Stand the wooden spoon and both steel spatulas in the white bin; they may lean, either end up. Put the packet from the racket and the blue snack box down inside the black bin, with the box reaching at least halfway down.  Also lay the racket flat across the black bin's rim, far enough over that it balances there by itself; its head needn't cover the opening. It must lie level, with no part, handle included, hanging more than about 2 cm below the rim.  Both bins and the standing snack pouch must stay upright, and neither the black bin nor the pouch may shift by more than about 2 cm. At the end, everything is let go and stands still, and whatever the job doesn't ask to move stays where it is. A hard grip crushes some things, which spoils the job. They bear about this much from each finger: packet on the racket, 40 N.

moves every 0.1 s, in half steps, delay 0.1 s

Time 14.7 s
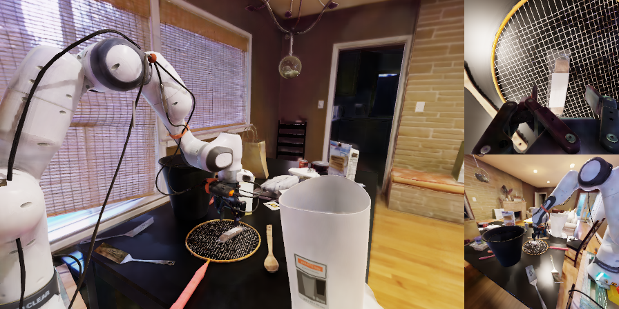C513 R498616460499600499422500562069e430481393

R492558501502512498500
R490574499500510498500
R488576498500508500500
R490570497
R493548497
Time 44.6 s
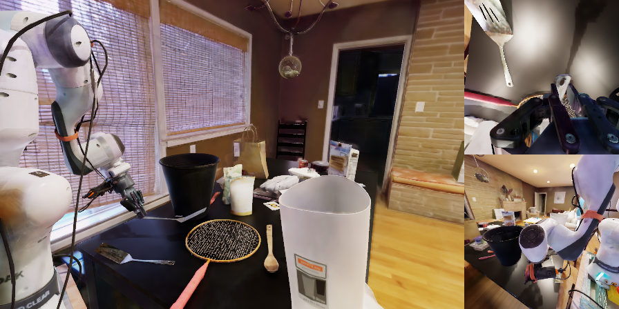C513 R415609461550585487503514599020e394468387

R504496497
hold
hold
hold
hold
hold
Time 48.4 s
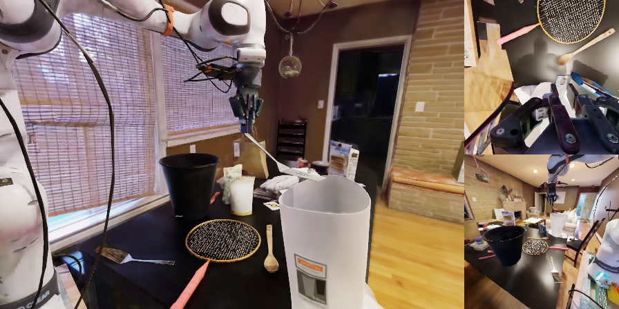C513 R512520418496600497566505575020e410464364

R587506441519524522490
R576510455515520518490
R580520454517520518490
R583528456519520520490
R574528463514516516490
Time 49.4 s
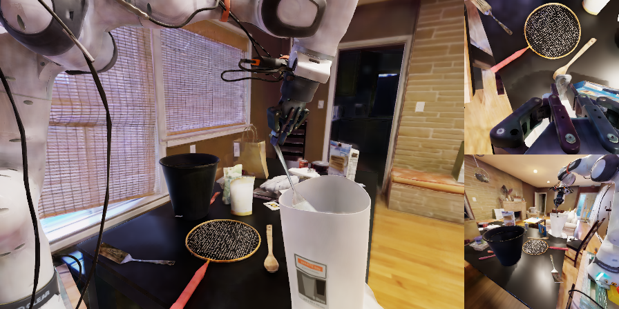C513 R530527399475590535580499561020e430471366

R574586463514512516490
R561572471508510513490
R557578472506508511490
R553584476506508511490
R551594477506508513490
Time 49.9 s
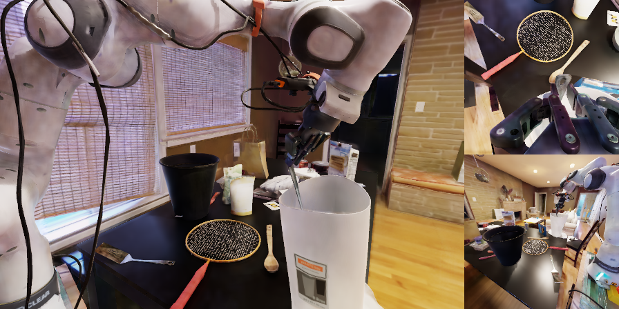C513 R538538393471583548583497556020e440478365

R544584480504506512490
R539592478502504512490
R536594483502504512490
R532590485499504510490
R530586486497504510490
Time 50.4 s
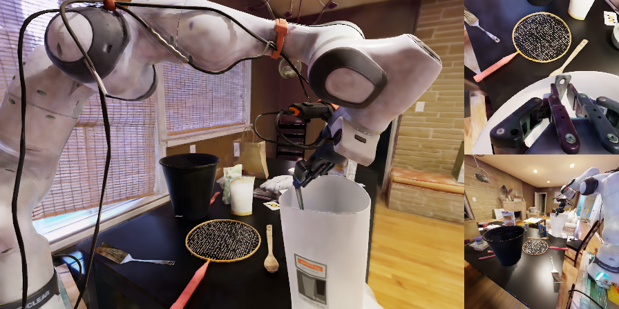C513 R542552390467577554584498554020e447483364

R529580488497502508490
R527568490495502507490
R525562490495502505490
R523554493493504505490
R523546493492504503490
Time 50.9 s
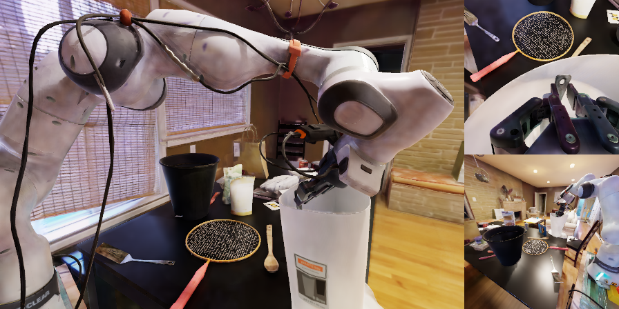C513 R543561389464574556584499554020e451487363

R523544493492504503490
R523544493492504503490
R523544493492504503490
R523546493492504503490
R523548493492504503490
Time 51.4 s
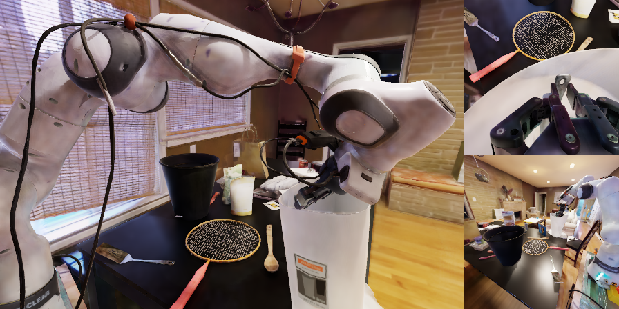C513 R543563389463574557584500554020e452489363

R523546493492504503490
R523540493492504501520
R523536493492504501520
R523532495490504501520
R523532495490504501513
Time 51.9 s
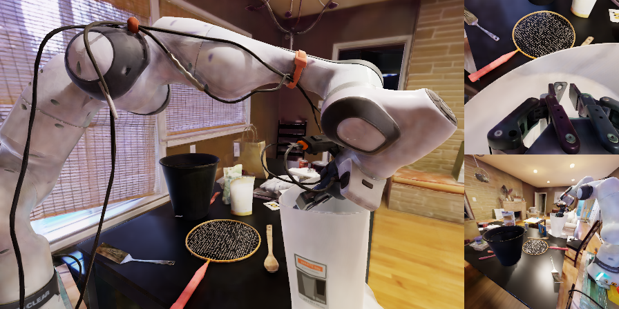C513 R543565389463573558584500554035e454490363

R521532495490504501500
R519530493490504503500
R513524494492504503500
R507514495494502503500
R503502495
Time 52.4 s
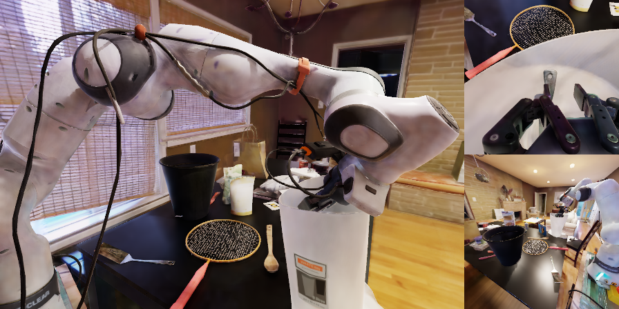C513 R546569389464574556585501553040e455492363

R499496496
R497492496
R493494497
R492498497
R490498497
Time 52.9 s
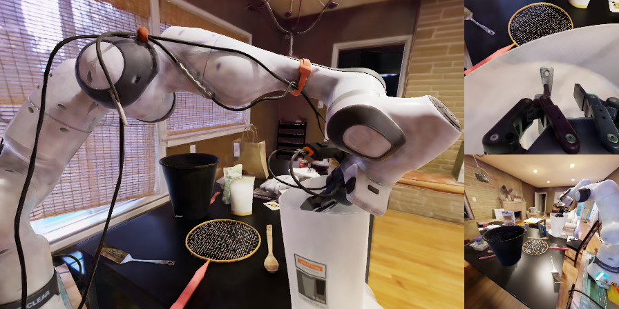C513 R547569388464575555585502553040e456493363

R492498499
R492498501
R492498501
R494498501
R494498501
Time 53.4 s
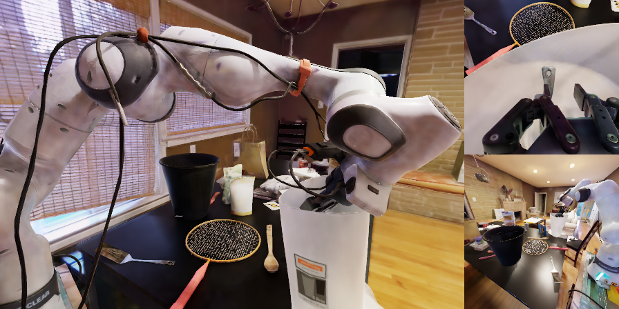C513 R546569388463575555585502553040e456493363

R496498501
R496498501
R496498501
R496498501
hold
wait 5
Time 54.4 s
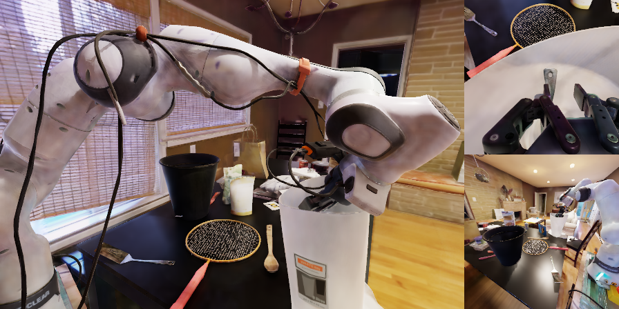C513 R546569388463575555585503553040e455492363

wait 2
R506480497497506494500
R507460495495514491500
R505420495492528485500
R499388496491540481500
R483376508489550481500
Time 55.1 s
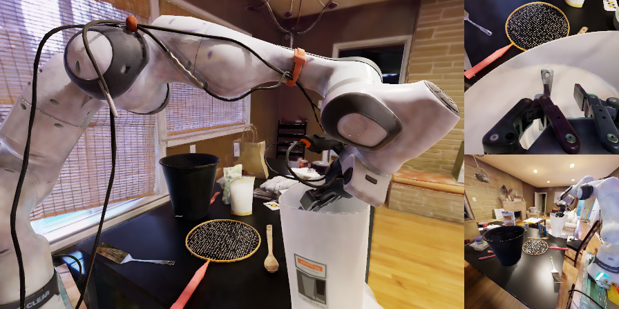C513 R548561387473578556589498546040e448485362

R466374519492554485500
R447400542495558491500
R437424557495560497500
R431462570496558503500
R432486578497554505500
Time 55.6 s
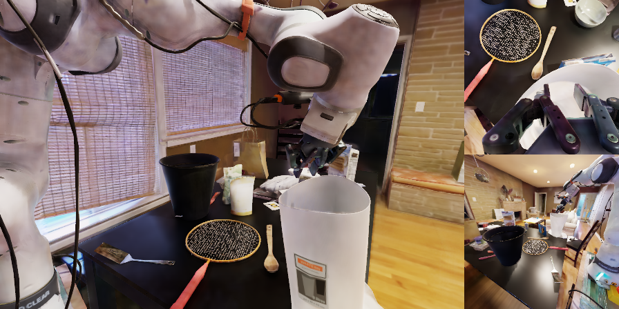C513 R542541394498583556599492515040e426469361

R443500567497546507500
R451516566497544507500
R458524562495544507500
R464528560495542507500
R468538561493544507500
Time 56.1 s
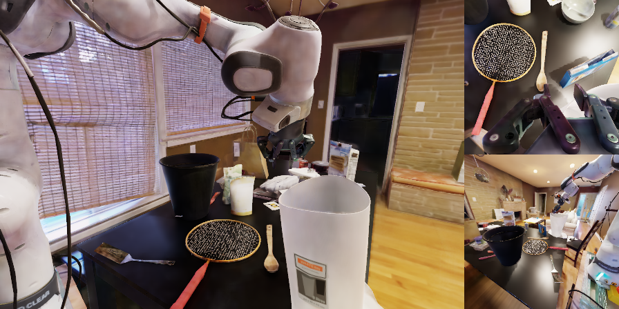C513 R533543409509585551599495490040e411463358

R472546561493546507500
R479548551495544505500
R488558546495544505506
R495568539495548505506
R502562530497544505505
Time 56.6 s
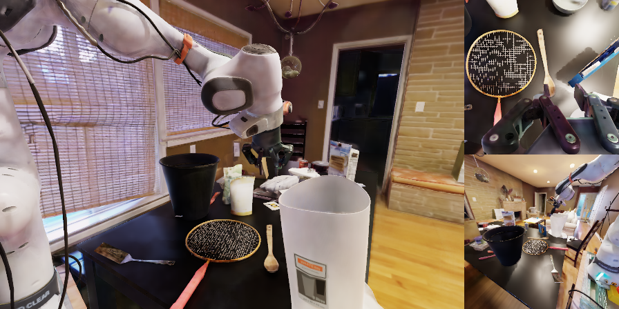C513 R527553420518588543594497467046e406463358

R514570524497544505505
R527578520497546505505
R535578515499544504505
R544586514498546502505
R552592511500548500505
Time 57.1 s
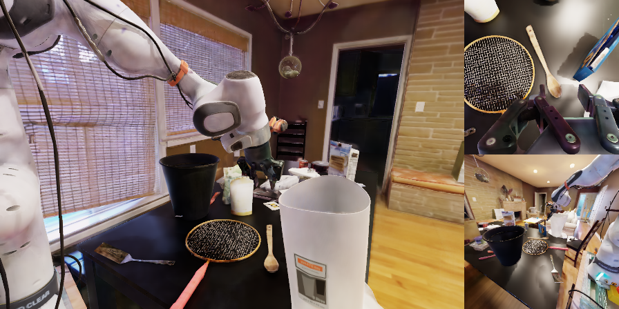C513 R527566425526590536584497446051e409464363

R554586509500546500505
R559588504502546498506
R564588499501546496506
R564584495503544493505
R567584488503544492500
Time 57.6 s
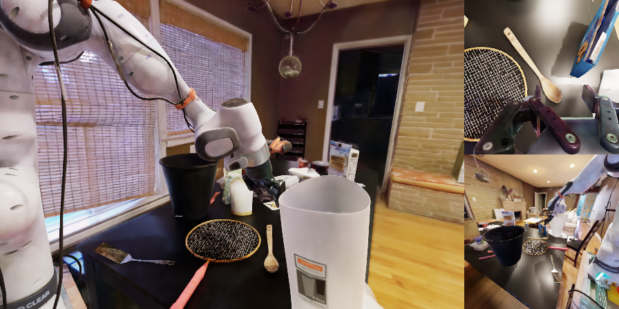C513 R533581426536589529569495428062e418467371

R567578486505544489500
R564572485505542489500
R555554488505534491500
R552544484505530491500
R552532482505528491500
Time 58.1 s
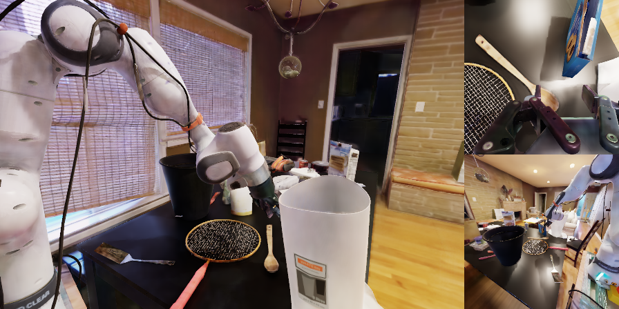C513 R539593424545586522555492417061e425472379

R552526482505526491500e529534550
R550524485505524491500e525534551
R549522489503520490500
R549520489501516490500
R548520485499516490500
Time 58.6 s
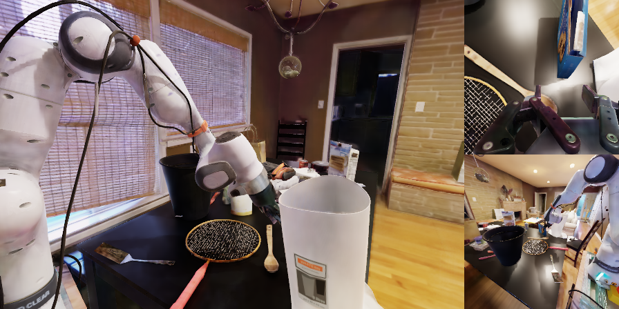C513 R542597422551584519545493411061e428475383

R548520483499516492500
R545518488501514492500
R541512490501512494500
R537510493501510496500
R536506495501508496500
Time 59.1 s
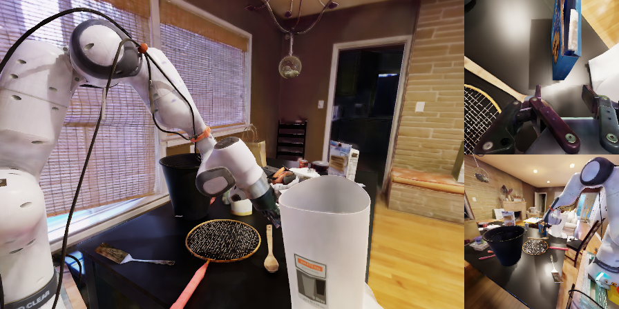C513 R543599421554583516542491410061e430477386

R536504495501508496500
R533504493501508496500
R533506493502508498500
R529506494502506498500
R521506495
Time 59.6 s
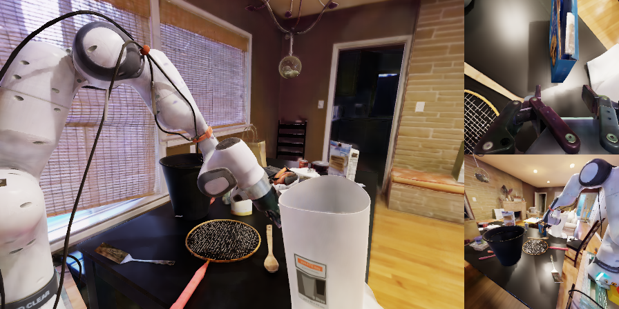C513 R546599420555582516539491408061e431478387

R514504496e506508511
R504500499e499504508
R499496506
R495496509
R493498505
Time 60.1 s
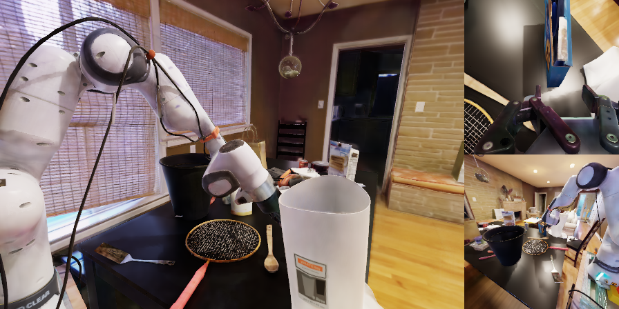C513 R549600420556581515538491408061e432480388

R492500501
R494500499
R495498497
R495498497
R495498497
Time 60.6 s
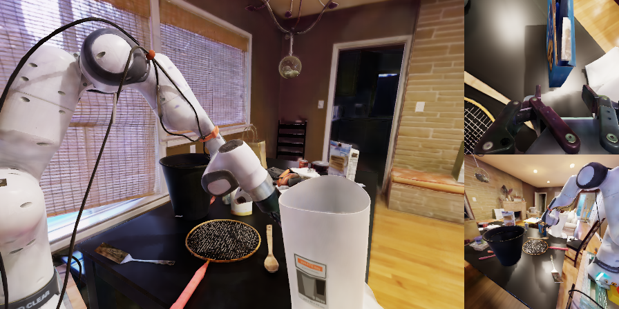C513 R548600420556581515538491408061e432480389

R496498499
R496498499
R496498499
R496498499
R496498499
R496498499
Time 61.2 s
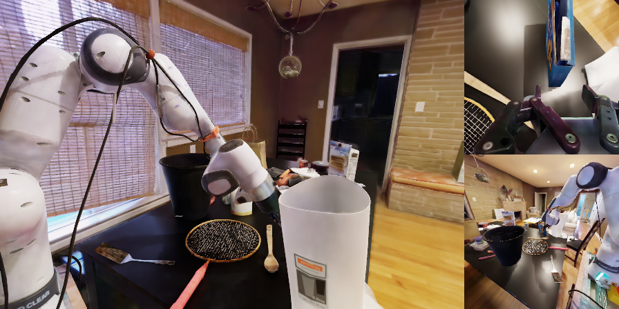C513 R548600420556582515538491408061e433480387

R496498501
R506508499504500499500
R510510499506500497500
R525518494513500494500
R544526494513500492500
R558536496513500490500e596546422
R567546503509500491500
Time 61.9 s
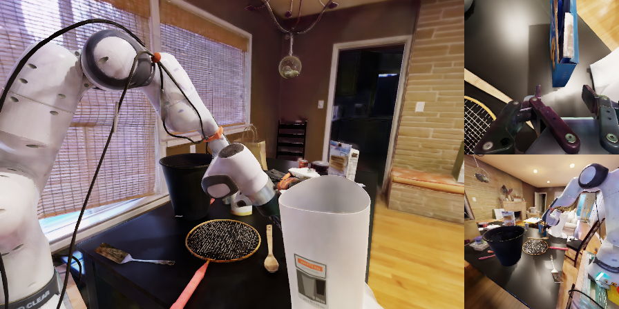C513 R549602420556580521540496408061e439482381

R568554512505502493500
R568558523503502493500
R566556527501502494500
R558546522501502494500
R549536517501502494500
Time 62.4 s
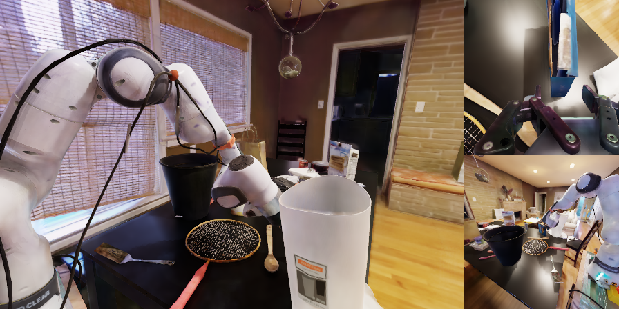C513 R556610422556580523540498408061e448487377

R540526510499502494500
R533518507499502492500
R529514506499502494500
R525514505499502494500
R523514505499502494460
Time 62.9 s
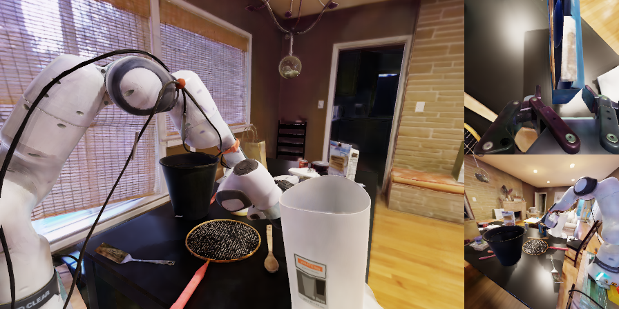C513 R559611423556579523540499408061e451491378

R523516503499502494460
R519514503499502496460
R514512502500502498460
R508504503502502498460
R504498501502502500469
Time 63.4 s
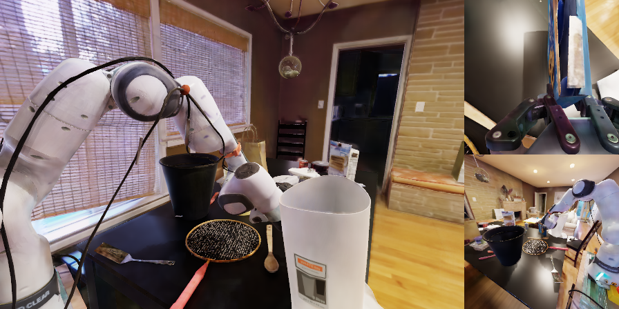C513 R562613423559578522540496408023e452493379

R495490511500500502477
R492482517496498503477
R487454538492490503477
R480428555491482505490
R467400569493472507490
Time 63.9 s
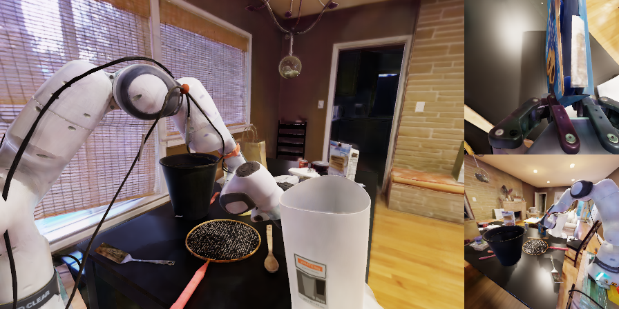C513 R562612426558579521544491411023e449492384

R458378575495468507490
R447372568495464507490
R440374559491460507490
R446410530493470507490
R454446503495484509490
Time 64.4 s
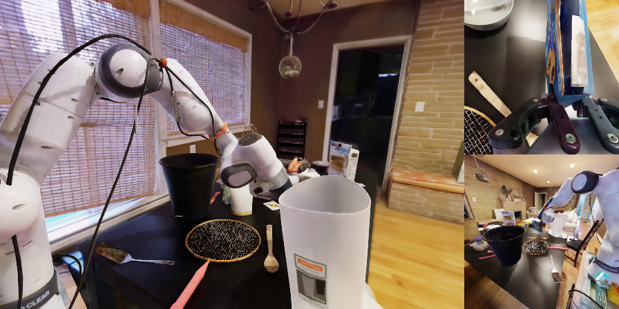C513 R558592443552581528563487423023e437485391

R461476483499494508490
R468490476499498508490
R471492480499498506490
R473488484
R476484489
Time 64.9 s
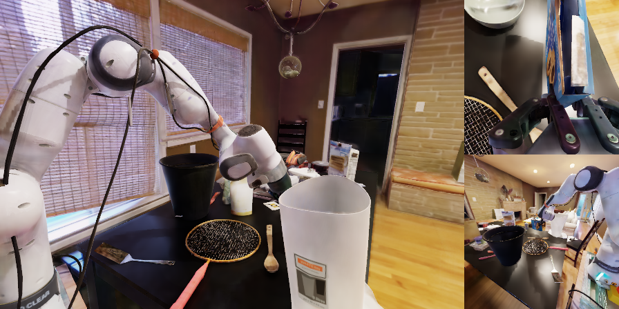C513 R556591442549582528565487425023e434482389

R481484493
R488488498
R494494499
hold
R504504501
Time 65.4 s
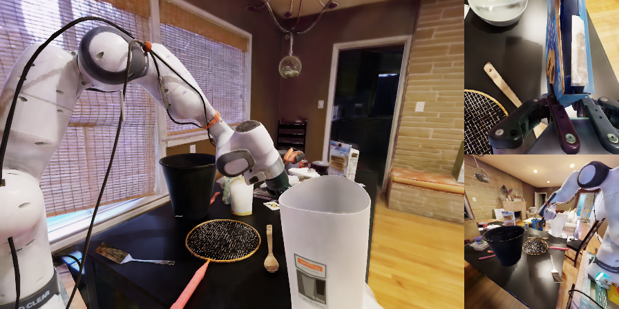C513 R553589441548583529566489425023e432479388

R506506501
R506504501
R506504501
R506504501
R506504501
R506504501
R506504501
R506502501
R507500503
R508498503
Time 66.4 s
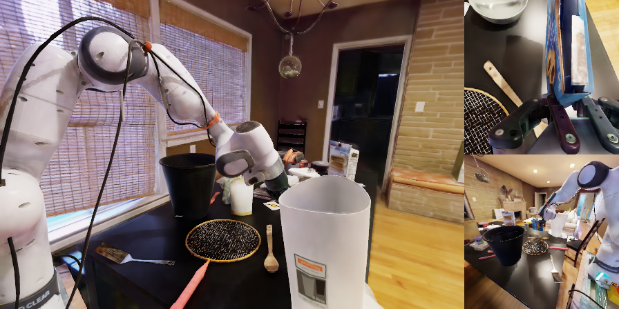C513 R552590441547583529566488426023e432479388

R508498503
R507498503
R504500501
hold
hold
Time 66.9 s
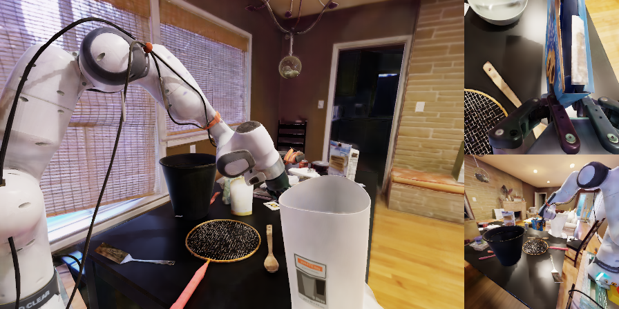C513 R553589441548583529566488426023e432479388

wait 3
R488478516498492500490
R474458532496482503490
R449426556493468505490
R425402571489458508490
R408382576487454508490
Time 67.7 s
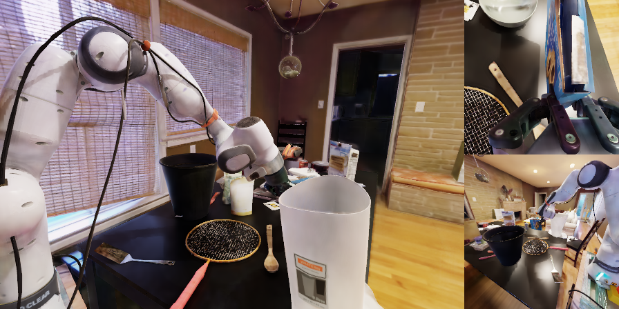C513 R551583449545584531574484435023e429478387

R397374573485454508490
R392378566483456508490
R391382560483460506490
R393386556480462505490
R394390553480466503490
